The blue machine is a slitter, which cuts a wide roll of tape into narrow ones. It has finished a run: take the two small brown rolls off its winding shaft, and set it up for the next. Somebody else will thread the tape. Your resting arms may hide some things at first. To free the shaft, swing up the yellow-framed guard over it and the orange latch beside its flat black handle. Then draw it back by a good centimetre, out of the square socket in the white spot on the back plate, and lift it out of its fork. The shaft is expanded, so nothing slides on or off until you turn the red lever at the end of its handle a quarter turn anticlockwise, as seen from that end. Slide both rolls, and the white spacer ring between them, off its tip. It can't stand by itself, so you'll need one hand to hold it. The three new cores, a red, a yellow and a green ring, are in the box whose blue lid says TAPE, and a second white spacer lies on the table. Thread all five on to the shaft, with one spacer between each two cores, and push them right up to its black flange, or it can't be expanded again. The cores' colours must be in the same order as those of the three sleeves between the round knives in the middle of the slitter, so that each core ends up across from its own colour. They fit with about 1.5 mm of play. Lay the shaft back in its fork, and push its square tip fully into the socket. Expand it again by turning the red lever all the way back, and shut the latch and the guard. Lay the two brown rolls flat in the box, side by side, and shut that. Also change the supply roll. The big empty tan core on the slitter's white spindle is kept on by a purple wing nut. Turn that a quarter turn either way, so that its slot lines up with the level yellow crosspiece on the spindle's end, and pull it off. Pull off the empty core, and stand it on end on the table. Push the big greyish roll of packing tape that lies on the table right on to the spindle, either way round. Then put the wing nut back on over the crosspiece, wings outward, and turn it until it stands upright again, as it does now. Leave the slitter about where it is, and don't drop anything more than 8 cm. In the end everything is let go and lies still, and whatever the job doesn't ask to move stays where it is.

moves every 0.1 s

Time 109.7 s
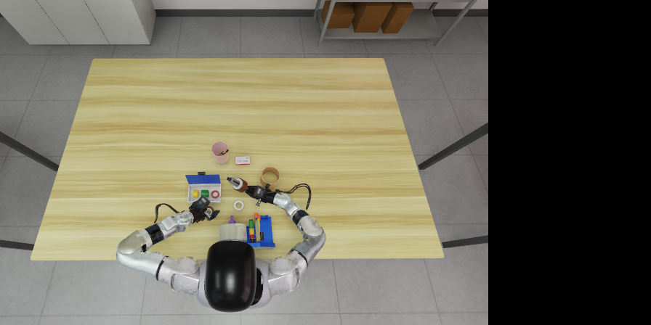C567 R503757326418539541463519409020e558715273 L471753309556567549426513566067e416698261

L516467520503513484500
L516466521503513483500
L516465521503513483500
L515465521504513483500
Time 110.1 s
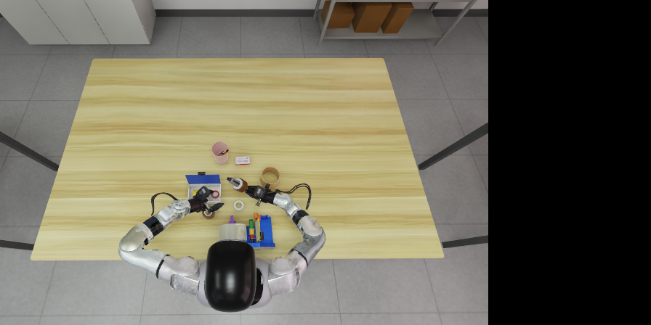C567 R503757326418539541463519409020e558715273 L478743314576553538443525578067e418698264

L516465522504513483500
L518472522504510486500
L518479520503506489500
L515485517503504492500
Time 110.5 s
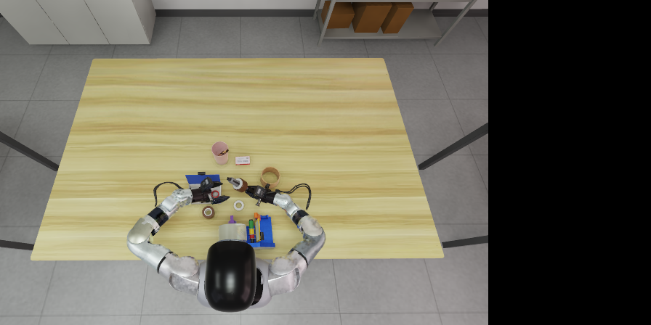C567 R503757326418539541463519409020e558715273 L485736319587540528459531586067e422701270

L513490514502501495500
L510493513502499498500
L509495511
L507495509
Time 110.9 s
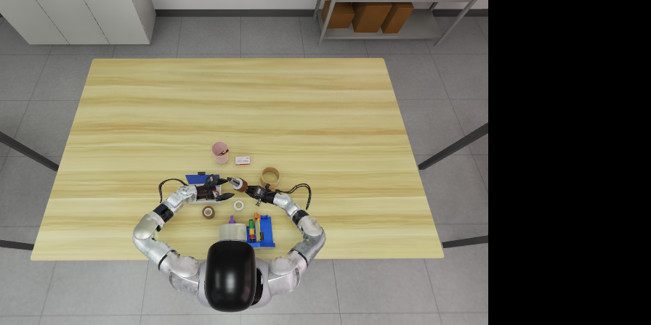C567 R503757326418539541463519409020e558715273 L489736322589537527460532586067e425703273

L506496508
L506496508
L507496508
L506496508
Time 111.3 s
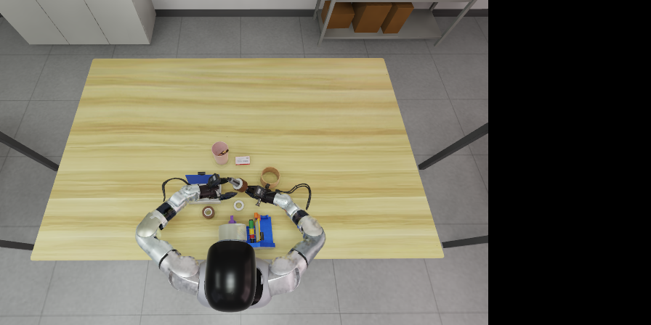C567 R503757326418539541463519409020e558715273 L492737323589537527460532586067e426704275

L504495507
L501494506
L500494506
L500494505
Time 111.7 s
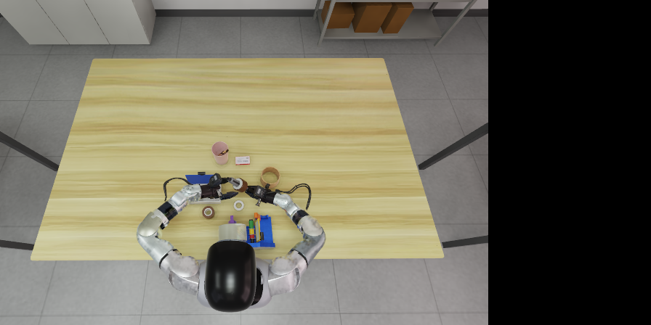C567 R503757326418539541463519409020e558715273 L493737323589537528460532586067e427704275

L499494505
L500493505
L499494504
L499496503
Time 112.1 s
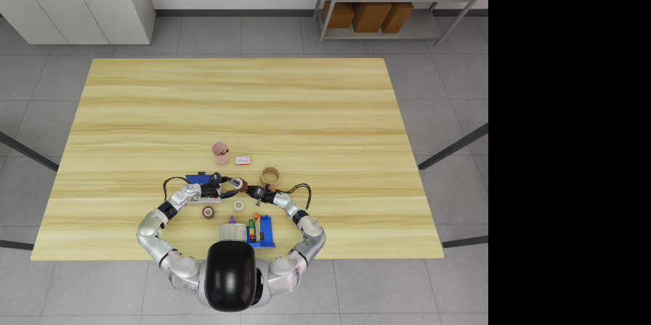C567 R503757326418539541463519409020e558715273 L492736324588537528459531586067e427704275

L500497501
L500498501
hold
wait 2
L504501501
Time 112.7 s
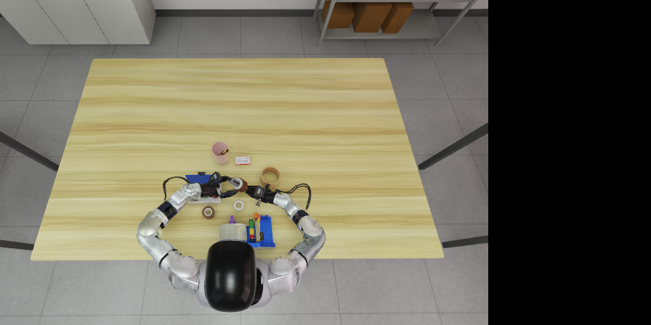C567 R503757326418539541463519409020e558715273 L493736324588537529459531586067e427704276

L507502502500500499500
L508503504
L507504504500500499500
L506504504
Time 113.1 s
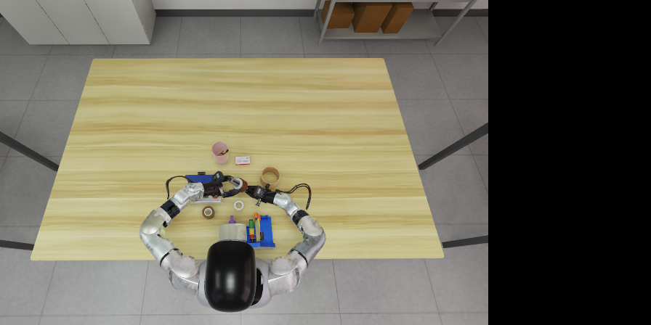C567 R503757326418539541463519409020e558715273 L495737325589535529460532586067e429705277

L506504503500500499500
L505504502
L503503501500500500494
L501503500500500500494
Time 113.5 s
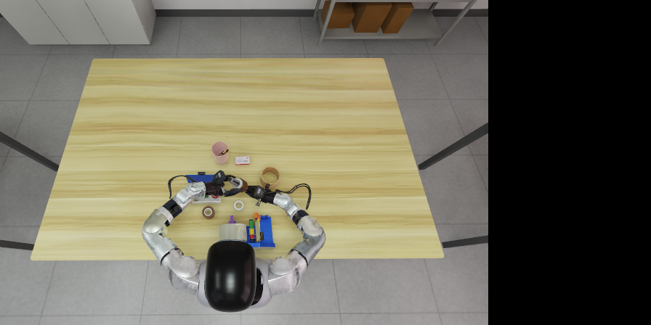C567 R503757326418539541463519409020e558715273 L497737326589534529460532586064e430706278

L500502500500500500488
L500502500500500500488
L501502499500501500488
L501502498500501500488
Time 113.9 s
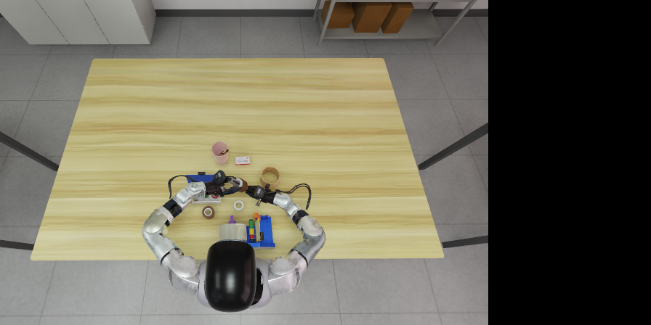C567 R504757326418539541463519409020e558715273 L497737326590534528460532586047e430706278

L500503499500500501488
L499503500500500501488
L500502499500500501488
L500502499500500500494
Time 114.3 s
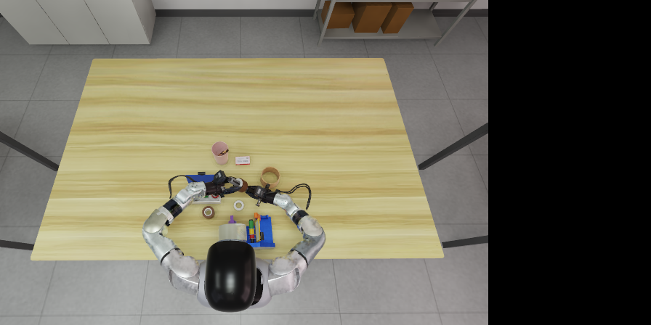C567 R504757326418539541463519409020e558715273 L497737326589534529460532586043e430706278

L500502499499500500494
L500501499499500500494
L500501499499500500504
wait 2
L493491500
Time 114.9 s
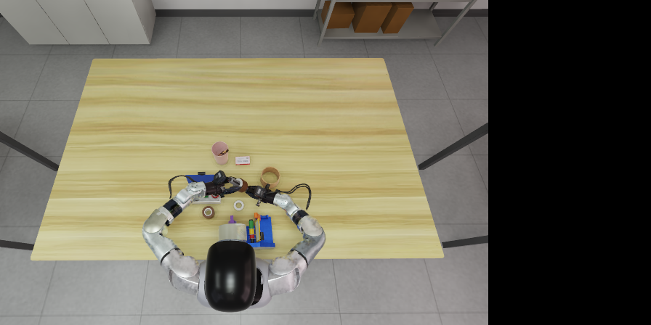C567 R503757326418539541463518409020e558715273 L497737326589534529460532586043e430706278

L487481500
L482473502
R504501502 L481469504
R503501502 L481469503
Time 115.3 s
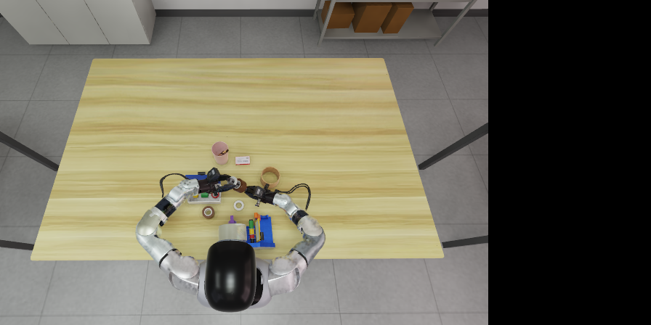C567 R503757325417538541464519409020e558715273 L491730326589535528460532586043e426701276

R503501501 L481468503
R502501501 L474480497500498502500
L467491493500495504500
L469498492500495505500
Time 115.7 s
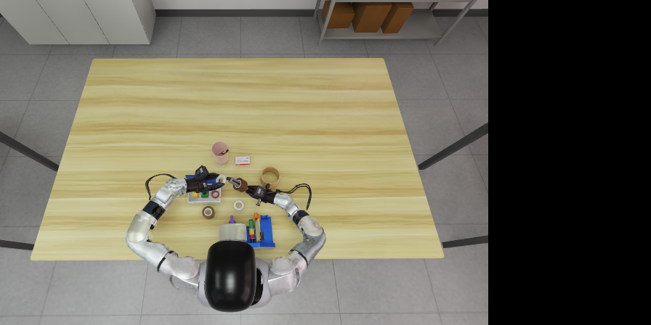C567 R504757326418539542463519409020e558715273 L480725325586540532455531584043e422695271

R498500499 L476507489500496505500
R498500499 L476515488500495506500
R498500499 L473521488500493508500
L482514492501495506500
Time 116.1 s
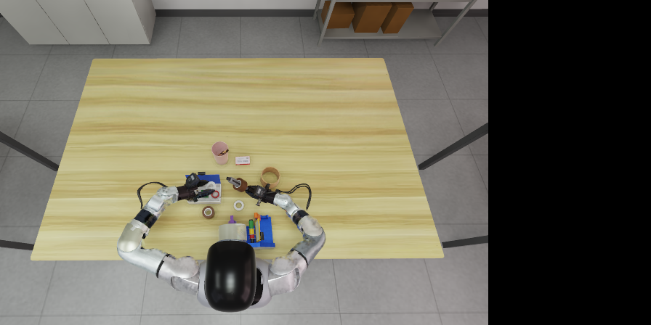C567 R504757326418539542463519409020e558715273 L470731321580548537446529579043e418694264

L481514492502495506500
L476518491501494507500
L471522489501493509500
L480515493501495506500
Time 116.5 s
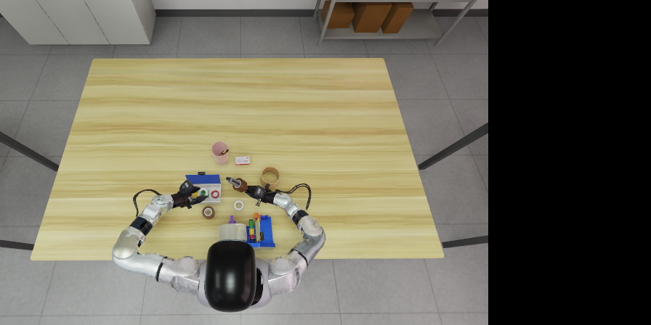C567 R504757326418539541463519409020e558715273 L462738317572556542438524575043e416692259

L480516492501495506500
L476519491501494508500
L470523488501493510500
L478515492501495507500
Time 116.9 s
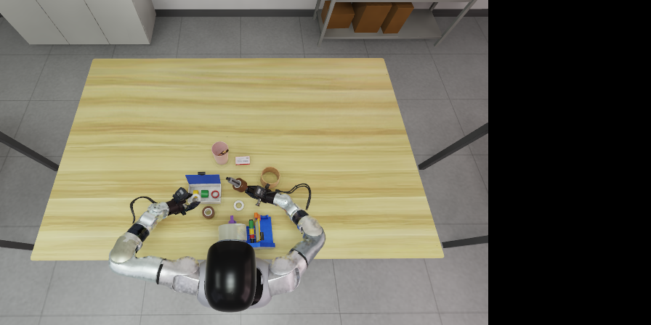C567 R503757326418539541463519409020e558715273 L453746313563563546431518570043e415691255

L478516492501495506500
L474520491501494508500
L469524488500492510500
L476516492501494507500
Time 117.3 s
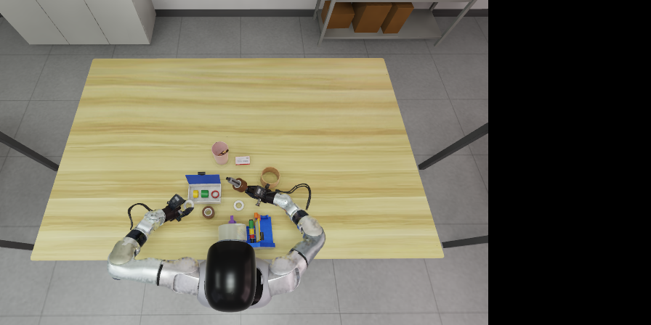C567 R503757326418539541463519409020e558715273 L446753309554569549425513565043e414691252

L475517492501494507500
L471521490500493509500
L466525488500492511500
L474517491500494508500
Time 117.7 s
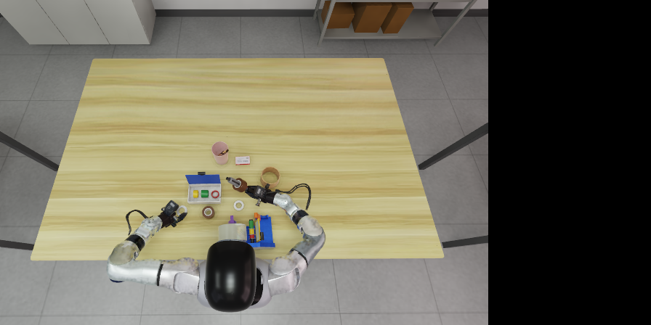C567 R503757326418539541463519409020e558715273 L437761305543574552419506559043e414692251

L479518493501496506500
L483519494500497505500
L483521494500497505500
L485517496500497504500
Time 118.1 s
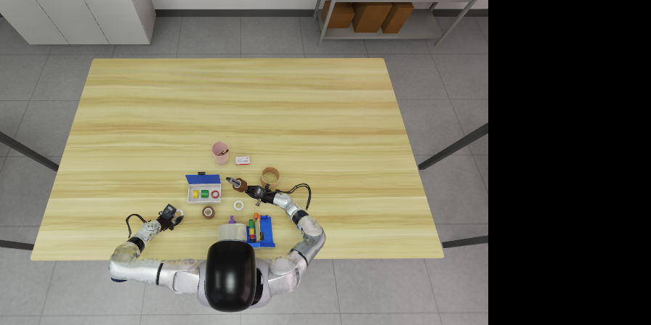C567 R503757326418539541463519409020e558715273 L433767303538576553417503556043e414695251

L487514496500497503500
L490511497500498503500
L493510498
L495510498
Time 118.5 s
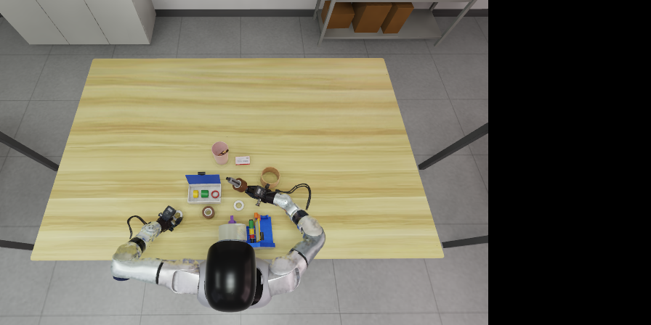C567 R503757326418539541463519409020e558715273 L431771303536576554416501554043e414698252

L495510497
L494509497
L495509498
L495506498e500507496
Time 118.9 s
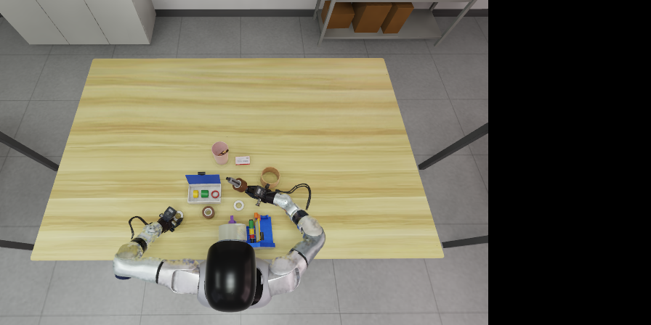C567 R503757326418539541463519409020e558715273 L431774302536577553416501554043e414700253

L495504498500500501517e499504495
L495499501501500501517
L496499501501500501511
L496500499
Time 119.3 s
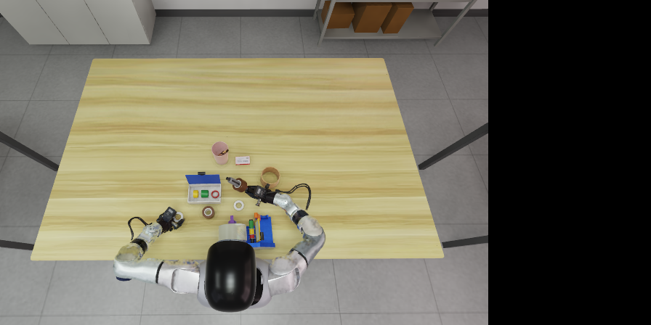C567 R503757326418539541463519409020e558715273 L431775302535576554416501554059e414701252

L496500498
L496500499
L498500499
hold
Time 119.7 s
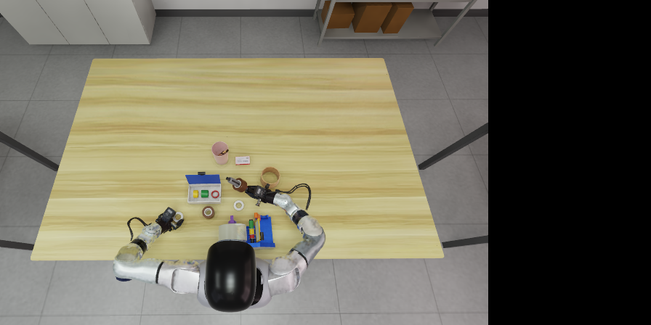C567 R503757326418539541463519409020e558715273 L430775302535576554416500554059e414701252

hold
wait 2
L502484501
L505468502500501499500
L526462509501506491500
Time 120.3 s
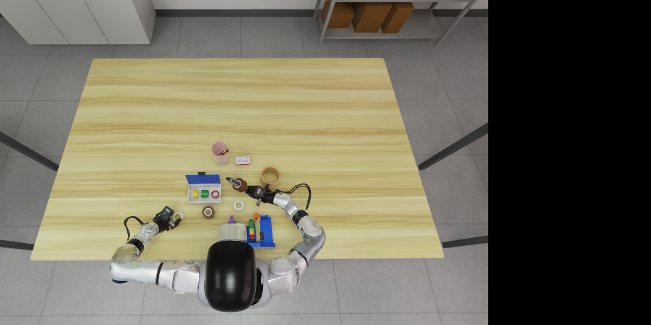C567 R503757326418539541463519409020e558715273 L430768303535577554417499555059e414696251

L547465516501510484500
L550471517501511483505
L544475515501510485505
L540478514501509486500
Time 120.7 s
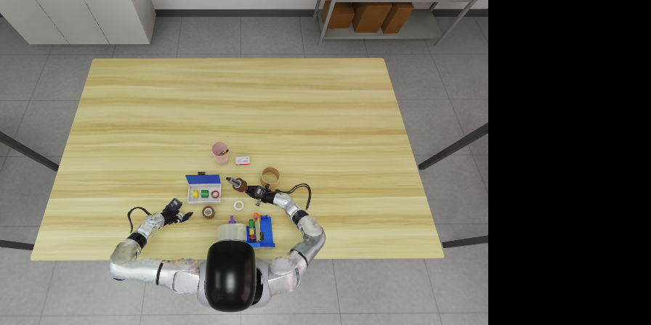C567 R503757326418539541463519409020e558715273 L444758308554568549425512565063e414695252

L527485510501505490500
L526484510501505490500
L531480512502507489500
L538476516502508487500
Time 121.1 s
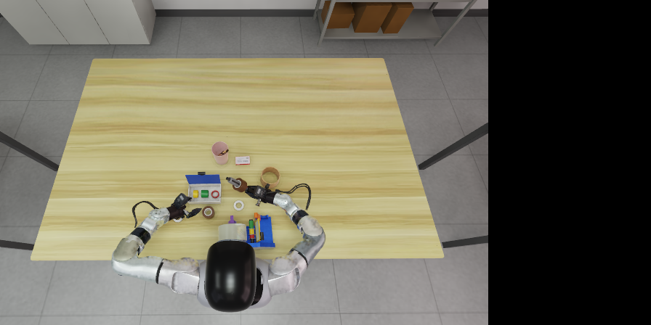C567 R503757326418539541463519409020e558715273 L455753311566560545433520571063e415696255

L525482511501505491500
L525482511501505491505
L529479513502507489505
L536475516502508487500
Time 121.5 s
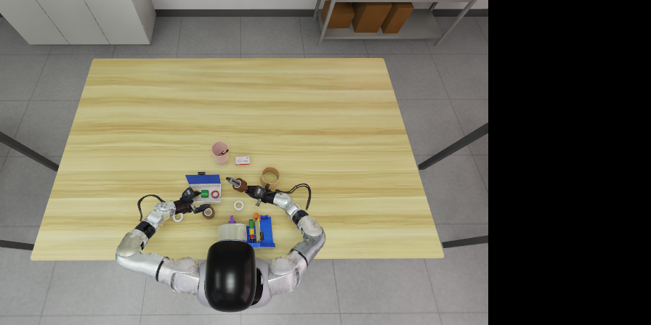C567 R503757326418539541463519409020e558715273 L464748314576552539442527577068e416699259

L524482512502505491500
L524481511502505491500
L530478513502507489500
L537473516502508487500
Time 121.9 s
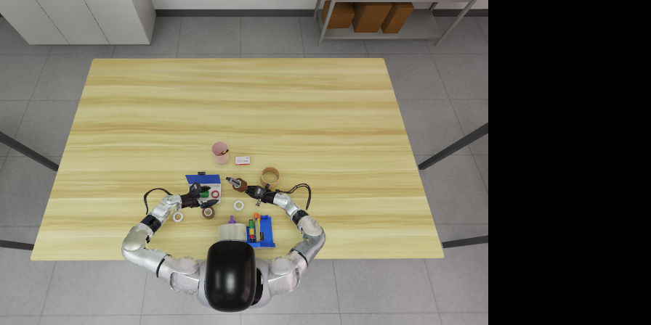C567 R503757326418539541463519409020e558715273 L474742318584543533452532582068e419702264

L524480512502505491500
L523484511501504492500
L527486511502504492500
L530486512502504492500
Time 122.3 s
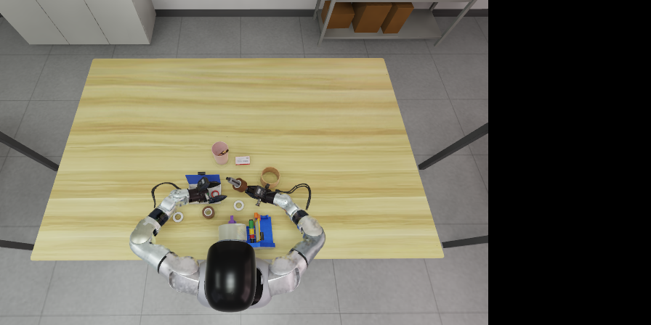C567 R503757326418539541463519409020e558715273 L483740321589535528459535584068e422705270

L521488510502503494500
L518491509502501496500
L517493507502501497500
L516494506
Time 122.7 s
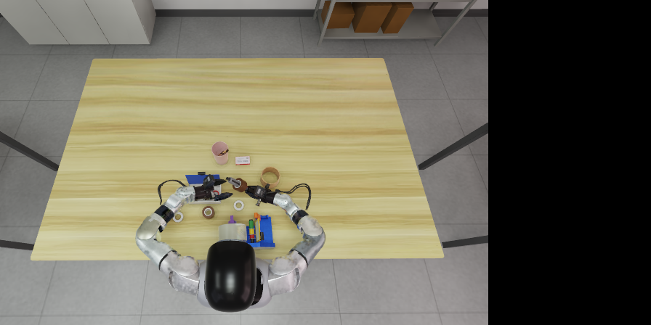C567 R503757326418539541463519409020e558715273 L488739323591532527461536585068e425707273

L513494506
L512494505
L512494505
L512494505e507506504
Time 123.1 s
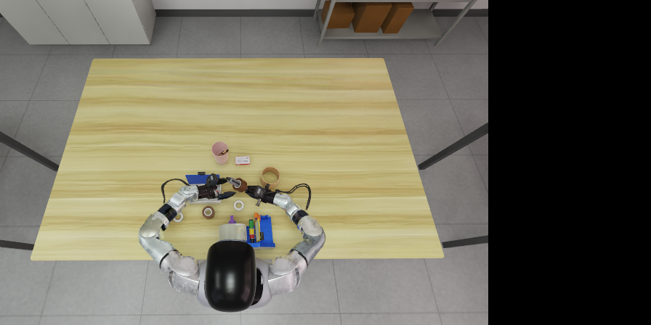C567 R503757326418539541463519409020e558715273 L491740324591532527461537585068e427708274

L513495505e507506504
L509493505
L506492503
L505491502
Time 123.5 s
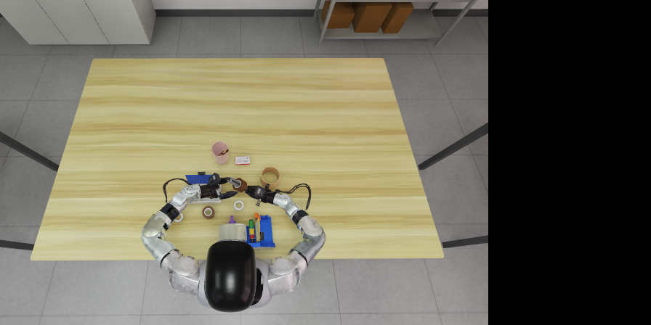C567 R503757326418539541463519409020e558715273 L492741325591532528461537585068e428710275

L505491502
L505491501
L505491501
L505493501
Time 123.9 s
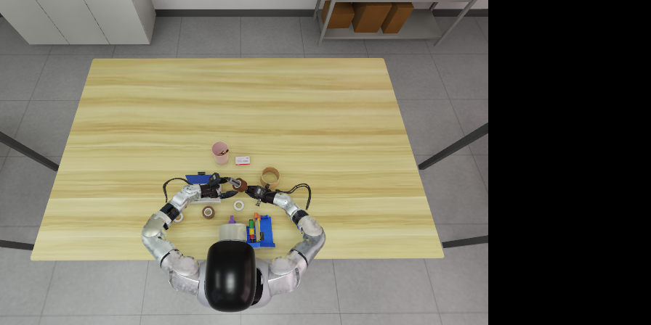C567 R503757326418539541463519409020e558715273 L493740325591532527462536585068e428710275

L503495501
L502497501
hold
hold
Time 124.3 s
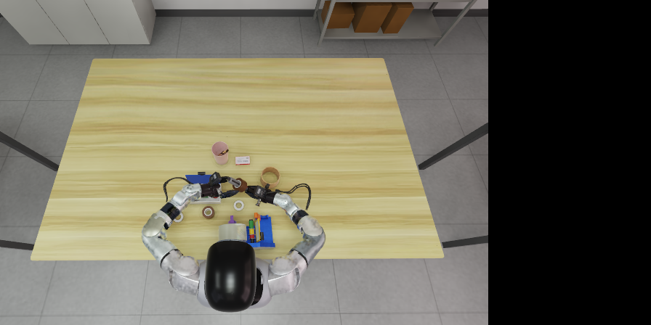C567 R503757326418539541463519409020e558715273 L493739325591531527462535586068e429710276

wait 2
L505502501
L509504503
L512505505
L511507506
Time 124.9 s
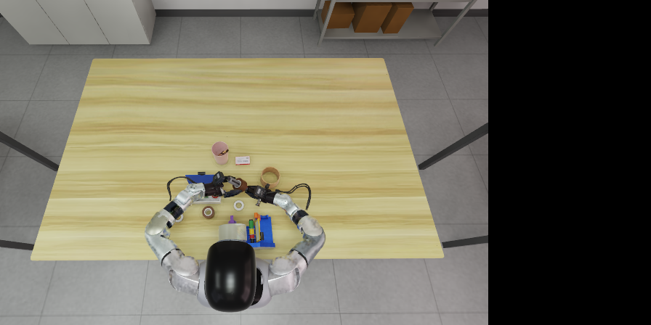C567 R503757326418539541463519409020e558715273 L497739326592530527463536586068e431711277

L506506503499499501494
L501504502499499501494
L499503500500499501488
L499502500500500501488
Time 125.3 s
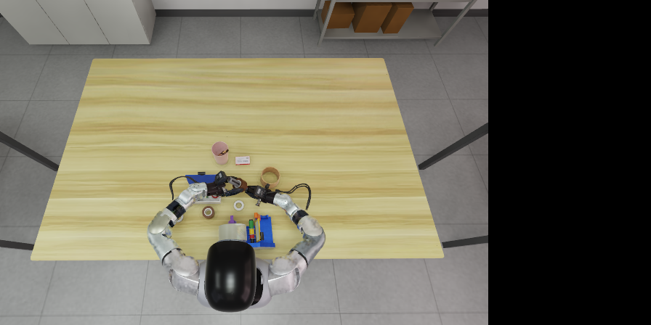C567 R503757326418539541463519409020e558715273 L498740327591530528462536585056e432711278

L499502500500500501488
L499502499500500500488
L499502500500500501488
L499502500500500501494
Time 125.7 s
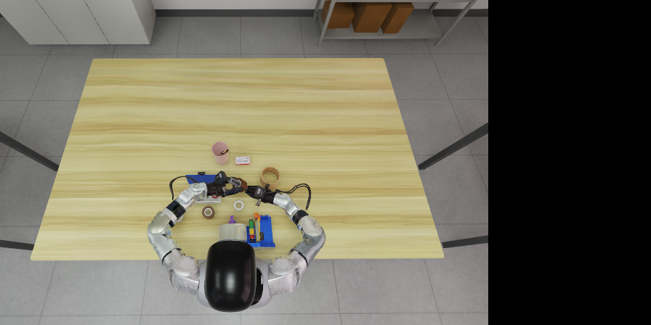C567 R503757326418539541463519409020e558715273 L498740327591530527462536585052e432711278

L499502500500500501494
L494492500500499502494
L489483500501499504504
L487475500501499504500
